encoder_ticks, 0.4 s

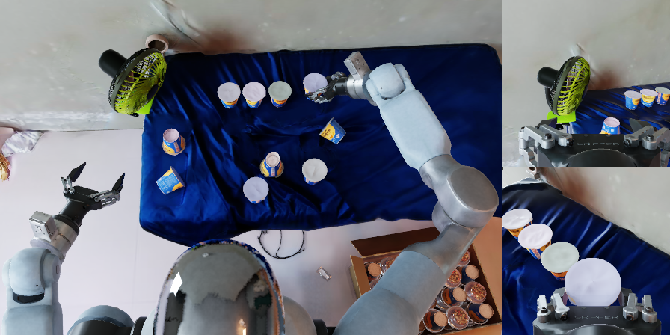R joints 20 48 -58 55 58 -29 -37, 735 -218 91, 46 48 -75, 73 -69 0, 68. L joints 96 -62 -71 -134 -40 34 23, 415 328 209, 91 -26 -31, -27 -96 2, 104. Camera -3 -31 1159, 41 0 -91, 1 -100 0
2275,2597,1385,2675,2709,1721,1627,68,3139,1343,1245,527,1588,2439,2311,104

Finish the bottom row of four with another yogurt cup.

2263,2642,1379,2617,2702,1749,1616,38,3139,1343,1245,527,1588,2439,2311,104
